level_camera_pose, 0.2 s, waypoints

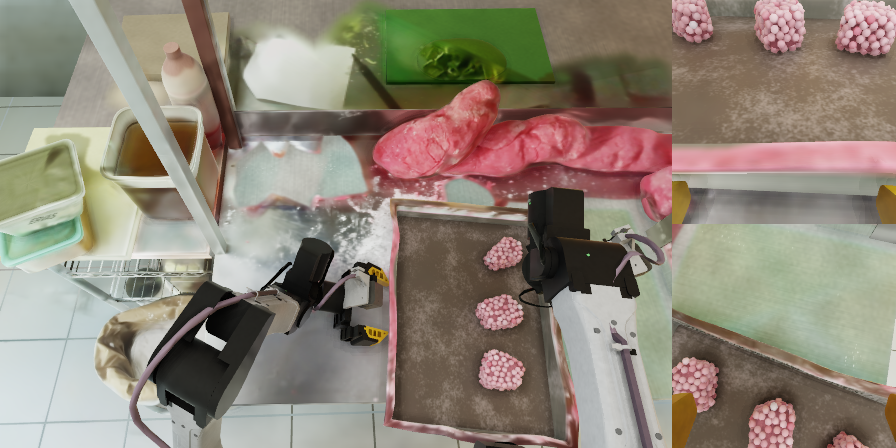R 367 636 215, 61 78 16, 27 -1 -96, 94. L 86 818 230, 93 35 -8, -8 -2 -100, 93. Camera 851, -1 89 45, 100 1 0
R592659304561578516527499404094 L521704307593535492492498400093

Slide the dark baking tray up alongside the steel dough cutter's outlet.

L530706304594535499500498400094
